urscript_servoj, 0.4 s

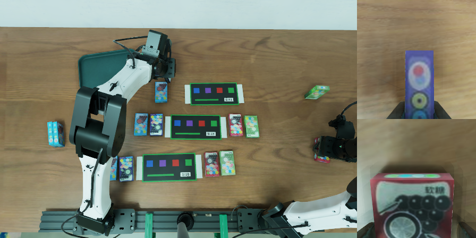R joints -49 105 57 -35 -7 -37, 227 -488 15, 17 -2 -98, -22 -98 -2, 53. L joints -18 132 98 -25 7 -13, 528 64 53, 47 -27 -84, -16 -96 22, 16. Camera 65 32 799, 33 -1 -94, 0 -100 1
servoj([-0.8606, 1.8356, 0.9975, -0.6064, -0.1217, -0.6451]) # right
rq_move(105) # right
servoj([-0.3218, 2.2984, 1.7115, -0.4367, 0.1274, -0.2270]) # left
rq_move(210) # left

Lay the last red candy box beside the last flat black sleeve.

servoj([-0.8606, 1.8363, 0.9977, -0.6036, -0.1197, -0.6457]) # right
rq_move(130) # right
servoj([-0.2989, 2.0889, 1.3304, -0.1286, 0.3377, -0.4891]) # left
rq_move(215) # left
